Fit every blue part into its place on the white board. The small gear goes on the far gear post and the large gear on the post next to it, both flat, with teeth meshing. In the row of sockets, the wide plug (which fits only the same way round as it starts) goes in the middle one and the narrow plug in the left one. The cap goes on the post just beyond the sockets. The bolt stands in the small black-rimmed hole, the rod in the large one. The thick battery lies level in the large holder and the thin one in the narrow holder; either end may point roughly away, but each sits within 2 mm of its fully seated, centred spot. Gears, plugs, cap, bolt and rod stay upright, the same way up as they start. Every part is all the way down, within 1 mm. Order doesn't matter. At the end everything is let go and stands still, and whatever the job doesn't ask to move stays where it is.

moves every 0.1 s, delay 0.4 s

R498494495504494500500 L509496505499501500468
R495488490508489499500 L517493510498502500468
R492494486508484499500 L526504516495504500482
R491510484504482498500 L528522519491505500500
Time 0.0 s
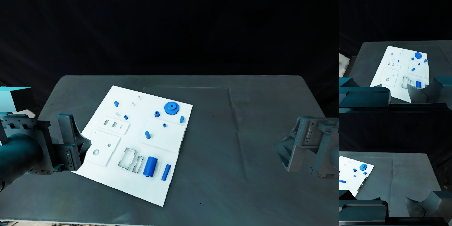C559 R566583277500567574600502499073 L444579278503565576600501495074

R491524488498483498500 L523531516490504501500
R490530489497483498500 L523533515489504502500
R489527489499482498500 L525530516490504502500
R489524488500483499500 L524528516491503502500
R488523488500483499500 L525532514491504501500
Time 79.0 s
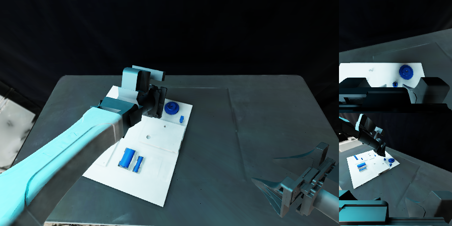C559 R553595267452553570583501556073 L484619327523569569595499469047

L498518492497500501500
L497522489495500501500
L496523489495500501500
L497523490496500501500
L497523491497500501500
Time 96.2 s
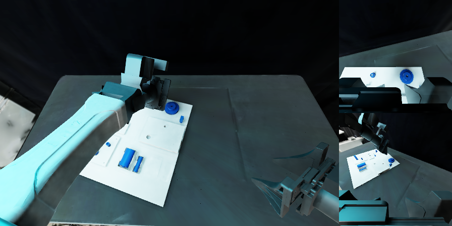C559 R553595267452553570583501556073 L486614329521571567595502469058

L513495491501504498500
L513491493502504498500
L513490495502503498500
L512491496502503498500
L511493496502503498500
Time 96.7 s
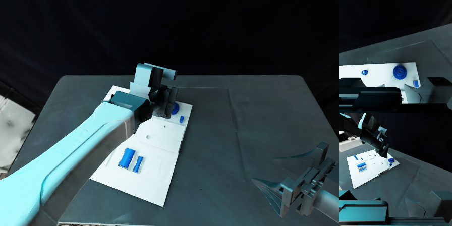C559 R553595267452553570583501556073 L490618324523573565594501465058

L510496496502503498500
L510497495501503498500
L510494496501503498500
L510491497502503498500
L510491497502503498500
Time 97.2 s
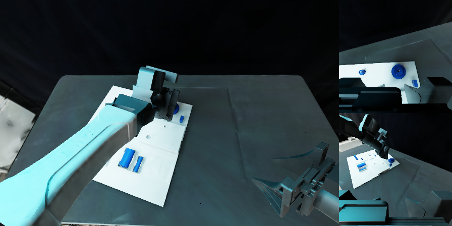C559 R553595267452553570583501556073 L491620324524572565593501464058

L510491496501503498500
L510490496501502498500
L510490497501502498500
L510490497501503498500
L510490497501503498500
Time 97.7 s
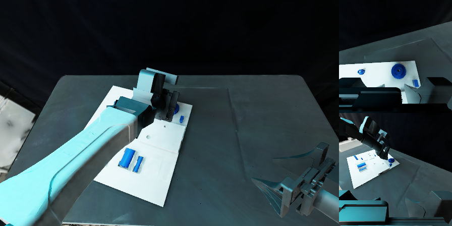C559 R553595267452553570583501556073 L491621323524572565593501464058

L510490497501503498500
L510490497502502498500
L510490497501503498500
L510490496501503498500
L510490496501503498500
L510490496501502498500
L510490496501502498500
L510490496501503498500
L510490496501503498500
L510490496501503498500
L510490496501502498500
L509490496501502498500
L510490496501503498500
L510490496501503498500
L510490496501503498500
L509490496501502498500
L509490497501502498500
L509490497501502498500
L508490497501502498500
L507490497501502498500
L513484508502503497500
L519477519503503496500
L525477530504504495500
L529485535504504494500
L525504526501504495500
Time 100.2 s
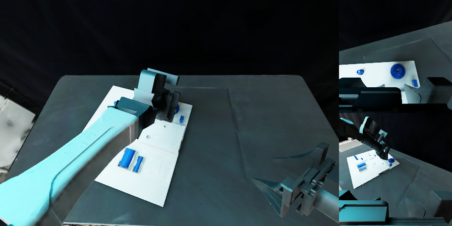C559 R553595267452553570583501556073 L492621323524573564593501464058

L522516519499504496500
L516521508498504498500
L512518502498503498500
L510514499498503498500
L509514497498502499500
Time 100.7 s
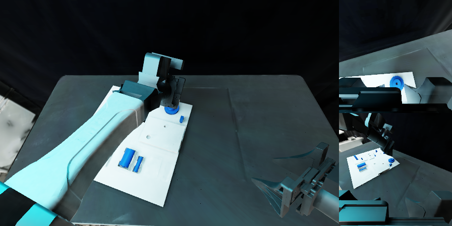C559 R553595267452553570583501556073 L497615334528568567593500462058

L508518494496502499500
L507521493496502500500
L507521494496502500500
L507521495496502499500
L508521496497502499500
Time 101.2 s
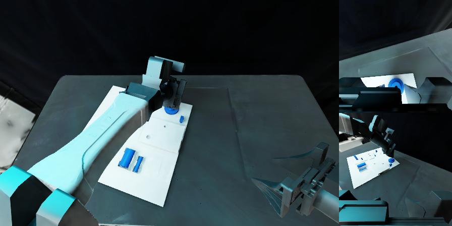C559 R553595267452553570583501556073 L498619335529569567592499461058

L507523495497502499500
L507522494496502500500
L507519494496502500500
L507515495496502499500
L507515495496502499500
